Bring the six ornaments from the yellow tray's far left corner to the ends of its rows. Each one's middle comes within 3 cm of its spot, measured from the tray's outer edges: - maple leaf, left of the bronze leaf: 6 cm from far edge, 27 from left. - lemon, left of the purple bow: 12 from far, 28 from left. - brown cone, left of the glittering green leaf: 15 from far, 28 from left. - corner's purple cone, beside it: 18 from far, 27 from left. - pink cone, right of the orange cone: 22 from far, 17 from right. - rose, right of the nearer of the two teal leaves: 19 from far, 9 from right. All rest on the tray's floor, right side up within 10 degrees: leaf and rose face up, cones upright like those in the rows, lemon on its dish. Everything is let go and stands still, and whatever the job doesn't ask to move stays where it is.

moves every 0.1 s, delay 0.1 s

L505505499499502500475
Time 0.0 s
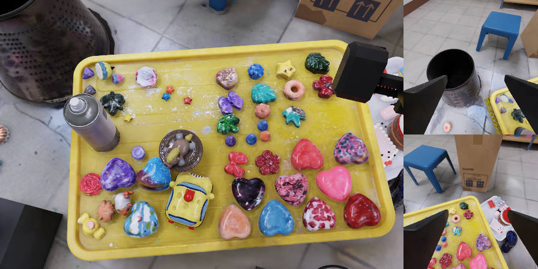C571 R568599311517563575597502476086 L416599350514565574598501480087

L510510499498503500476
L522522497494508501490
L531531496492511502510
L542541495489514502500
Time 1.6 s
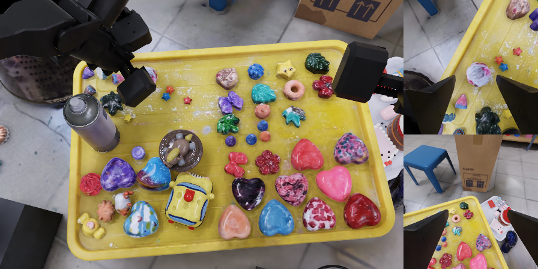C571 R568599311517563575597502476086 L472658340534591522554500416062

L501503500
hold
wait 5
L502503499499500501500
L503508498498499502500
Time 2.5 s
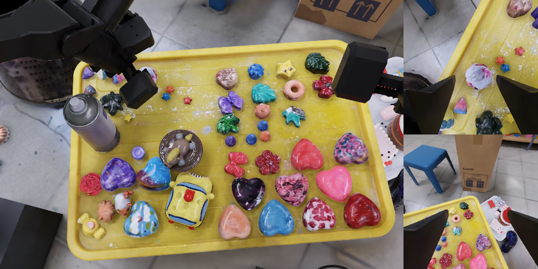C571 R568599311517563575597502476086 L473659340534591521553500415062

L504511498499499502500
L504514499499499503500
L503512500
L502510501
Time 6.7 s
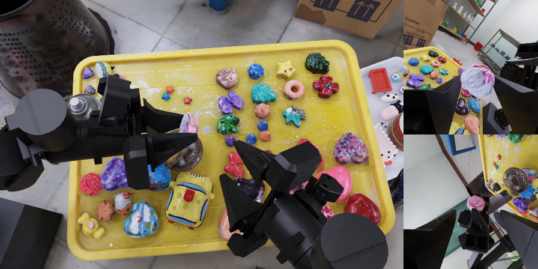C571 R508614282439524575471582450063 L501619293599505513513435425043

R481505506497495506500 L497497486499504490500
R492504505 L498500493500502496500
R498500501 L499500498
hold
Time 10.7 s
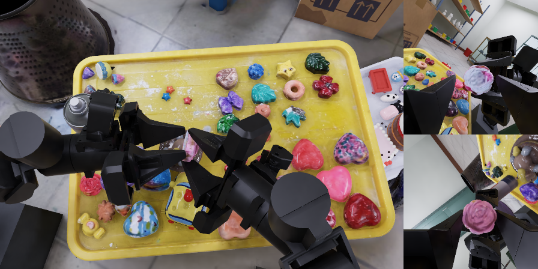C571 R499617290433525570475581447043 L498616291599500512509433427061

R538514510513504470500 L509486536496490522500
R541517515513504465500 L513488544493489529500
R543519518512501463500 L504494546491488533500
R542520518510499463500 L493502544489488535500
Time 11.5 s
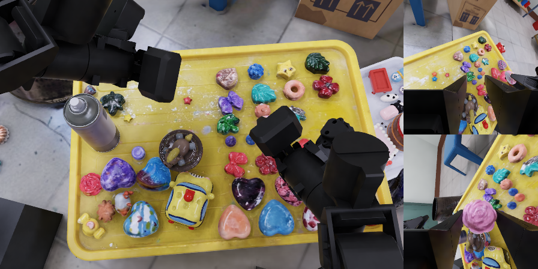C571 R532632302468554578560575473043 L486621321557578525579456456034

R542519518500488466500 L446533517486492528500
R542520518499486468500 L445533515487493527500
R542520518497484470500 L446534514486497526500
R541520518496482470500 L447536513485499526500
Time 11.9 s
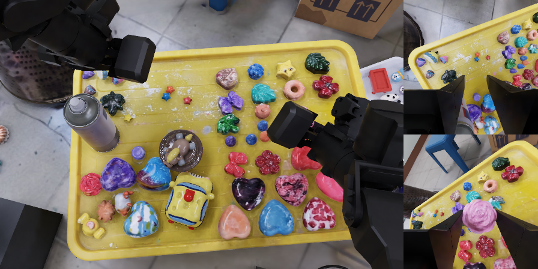C571 R549640308480567571590541487043 L464634327521597511594483471033

R541521518495480472500 L454536513483508526500
R541523517494479474500 L460537512481514525500
R535526514495481479500 L474533510482522521500
R527529512496484484500 L485531508483526516500
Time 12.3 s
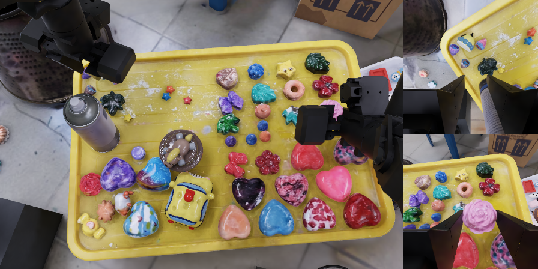C571 R565650315486578561599507514043 L447649332487598486590505456033

R515524507497491492500 L494523504488519509500
R507518503499496497500 L497518501493511505500
R502508501 L500509500498504502500
R500503500 L500503501
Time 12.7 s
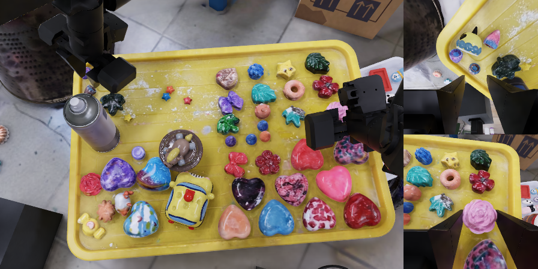C571 R568657316487581558598501522043 L446657333476595478579506439033

hold
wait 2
L499505499
L498509499
R500506500 L498513499500500501500
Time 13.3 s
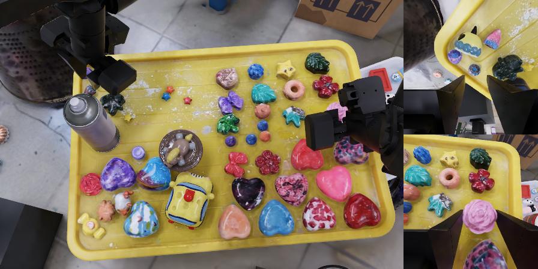C571 R568657316487581558598501522043 L446658332475594478579506438033

R500512500 L497515499
R500516499 L498513499
R500516500 L498511498
R500513500 L499507500
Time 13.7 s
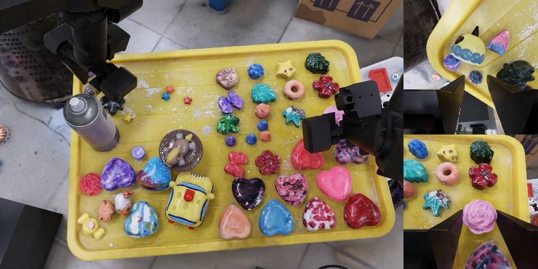C571 R568662316487581558598501522043 L445663332475594478578506438033

R499509500 L499505500
R500505500
hold
R500500500499500499514 L500500499500500500483
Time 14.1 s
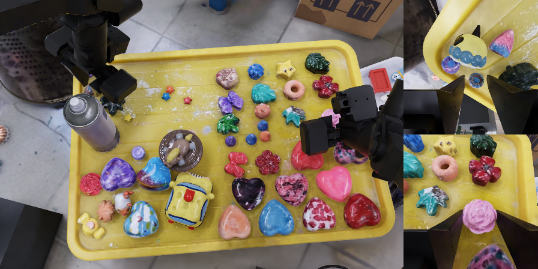C571 R568665316487581558598501522043 L445664332475594478578506438033

R500499500500500499514 L500500499500500500483
R500500500500499500509 L500500500500500500494
hold
hold
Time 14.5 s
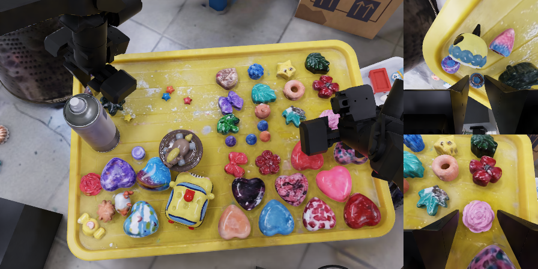C571 R568665316486581557597501522055 L445664332475594478578506438020

hold
L500500500500500500506
R501497499 L500497500
R501494498 L501494500
R501488495500501500500 L502487501
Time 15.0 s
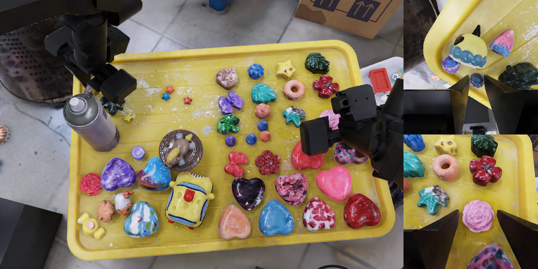C571 R568664316486581557597501523055 L445664332475594478578506438020

R501483494 L502482501
R501485494 L502484501
R501489496500501500500 L501488501
R501495498 L501494501
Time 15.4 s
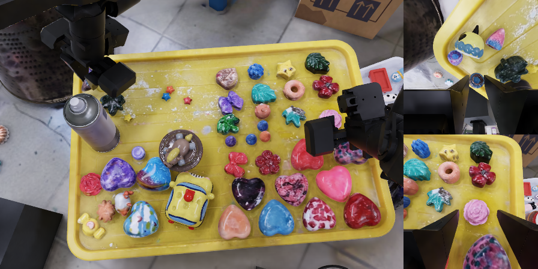C571 R569658314487581557598500521055 L445658333475594478578506438020

hold
hold
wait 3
L504500501501496500500
L507500502503491500500
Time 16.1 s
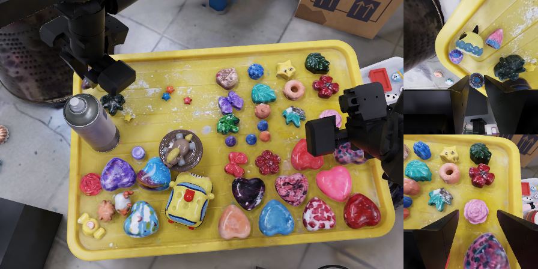C571 R569658314487581557598500521055 L446657333475594479579507439020

L515499504504479499500
L521499506505469498500
L530498508505458497500
L534498508504453497500
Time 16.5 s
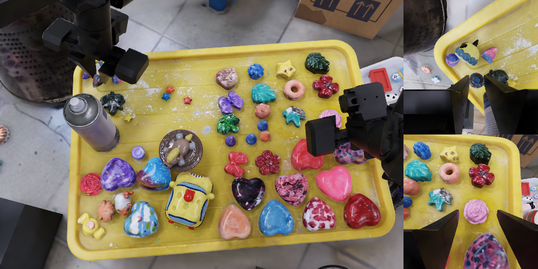C571 R569658314487581557598500521055 L454657335485596477596509475020

L536499508502451496500
L535499509501451496500
L534501509498451496500
L533503510496452496500
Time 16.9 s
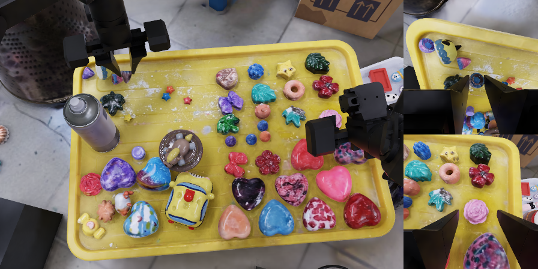C571 R569658314487581557598500521055 L468657338505597476590506543020

L528507508495459496500
L523511507495466497500
L515514504496479498500
L509515502497488499500
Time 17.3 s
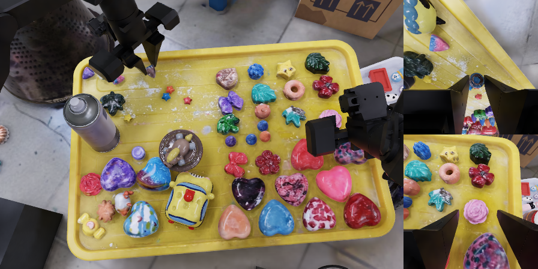C571 R569658314487581557598500521055 L477661340520595477559507580020

L504512501499495499500
L502509501500498499500
L501506500
L500503500
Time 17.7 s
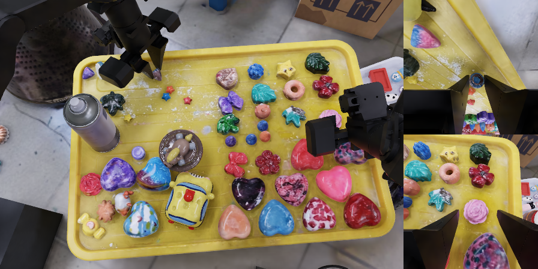C571 R569658314487581557598500521055 L479665340522595477556506582020

L500503499
hold
L500500500499500500515
L500500500499500500515
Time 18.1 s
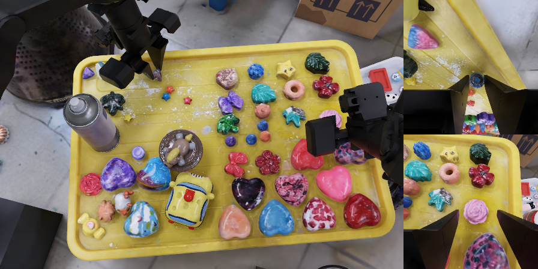C571 R569658314487581557598500521055 L479665341523595477556506582025

L500501500500500501509
hold
hold
hold
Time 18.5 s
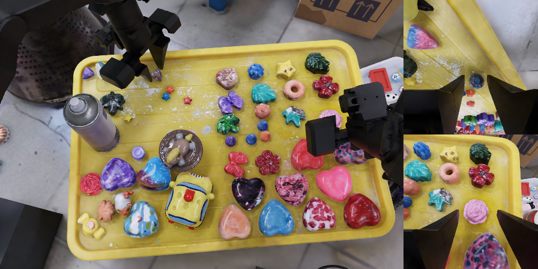C571 R569658314487581557598500521055 L479665340522595477556507582034

hold
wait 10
R493499502501499500481 L498495501
R487497504502497500481 L498490501
R471494507503493500492 L493481502503508499500
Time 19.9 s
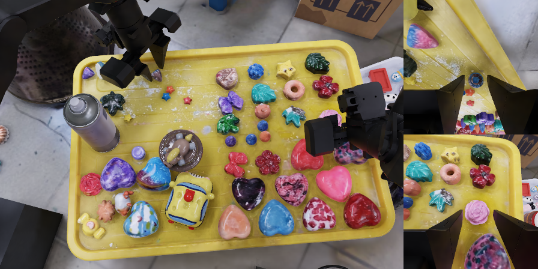C571 R566657315486580558597500523028 L479664341522595477556507583034

R458492511505491500508 L488474503506516499500
R443492515506488502500 L480476503510531498500
R438491518506488503500 L473481503512542499500
R435492520504489505500 L470489501512550499500
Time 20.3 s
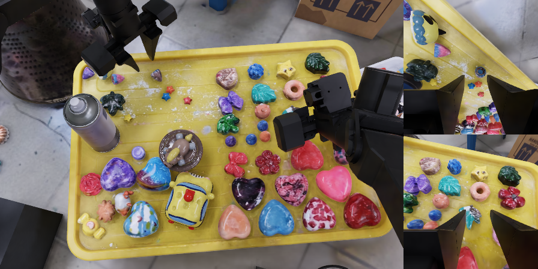C571 R546654320476575561593499537035 L471655342517597480583497556034

R435494521501490506500 L469494500511551500500
R435496522500492507500 L467497500509550500500
R436497522499494508500 L466499501507550500500
R436499521499494508500 L465499501504550500500
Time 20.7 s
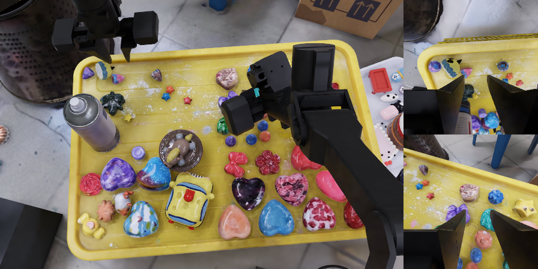C571 R520652329462572558587507548035 L458653342506599484599492488034

R436499521499494507500 L464499501503549501500
R434501519504492506500 L468502501502544501500
R434501516509490505500 L473504500501540501500
R442504510516486503500 L483508499500526501500
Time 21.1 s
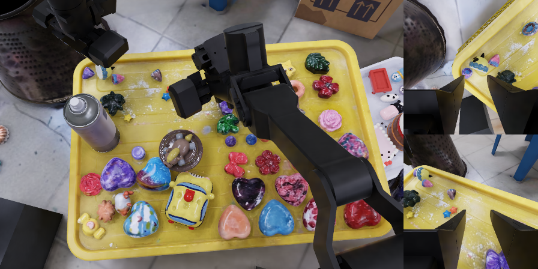C571 R494653337450565557581512558035 L445654343496599485573492432034

R451505505521484501500 L491511498500515500500
R470509503516489500500 L497507499500505500500
R483510502509494500500 L499502500
R494507502503498500500
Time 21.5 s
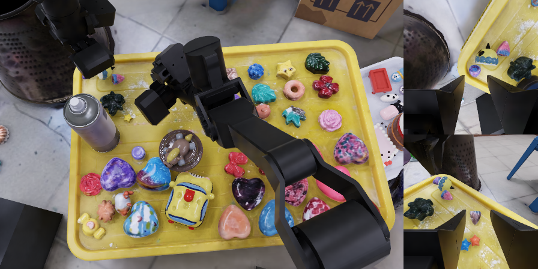C571 R480656339440552560571499571035 L443656343495599486563492423034

R499503500
hold
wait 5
L499504498
L498509498
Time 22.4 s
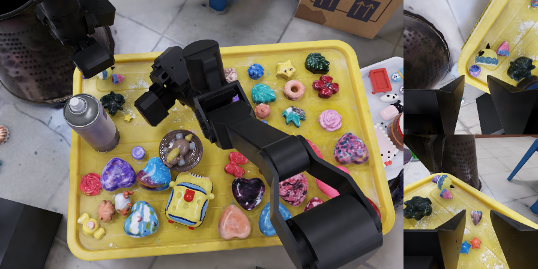C571 R480657339440552560570499571035 L443657343495599485563492423034

L498512497
L500511498
L500508498
L500506500
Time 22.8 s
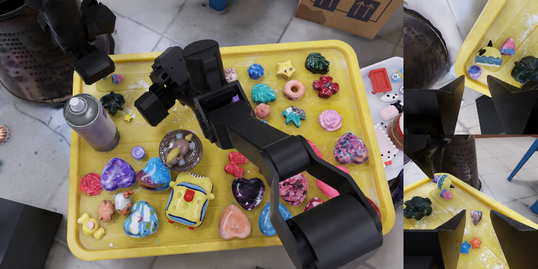C571 R480657339440552560570499571035 L442661342495599485563492423034

L502503498501501500500
L504501496501502500500
L506500493500503500500
L506500493500503500500
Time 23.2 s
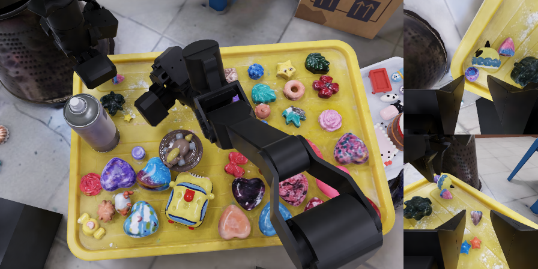C571 R480657339440552560570499571035 L444662340495599486562492422034

L505500494
L503500496500502500500
L501497501
L500494504500500500500
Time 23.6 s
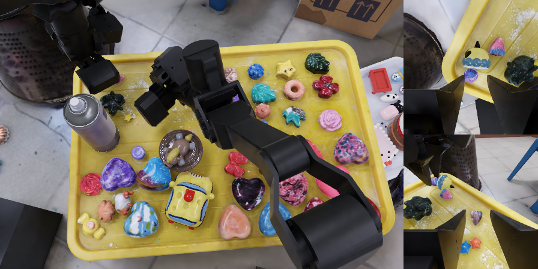C571 R480657339440552560570499571035 L445661339494599486560492420034

L499492506501499500500
L499492505
L499496504
L500498502
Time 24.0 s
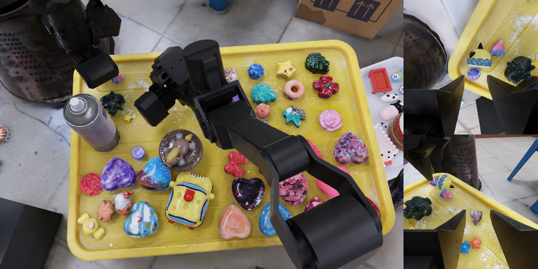C571 R480657339440552560570499571035 L445659341495599487561493421034

hold
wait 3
R498504503 L499502500499500503500
R495509504 L499505499497502506500
R494513506500499501500 L499508498497503508500
